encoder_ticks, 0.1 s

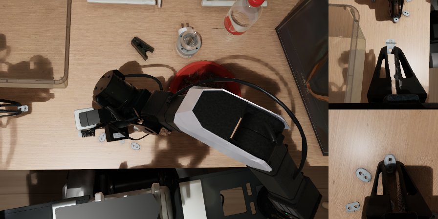R joints 53 127 -62 -10 19 -38, 222 63 22, -4 62 -79, 100 5 0, 13. L joints -4 97 -61 42 -44 86, 254 192 181, -4 -72 -70, -100 6 0, 8. Camera 149 -19 850, 10 -9 -99, -14 -99 8
2647,3497,1346,1939,2267,1621,13,2001,3157,1354,2528,1548,3027,8

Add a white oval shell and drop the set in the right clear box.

2648,3489,1344,1948,2267,1621,8,2001,3161,1348,2530,1546,3029,3
